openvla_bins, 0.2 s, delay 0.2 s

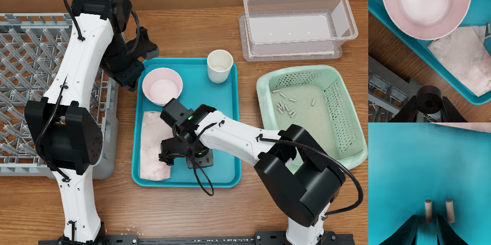R 38 93 876, 2 37 93, -11 -92 37, 17. L -137 -97 801, 12 47 87, 71 57 -41, 21. Camera 868, -1 -36 -93

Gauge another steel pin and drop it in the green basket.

128 128 127 128 127 128 38 128 128 128 128 128 128 0
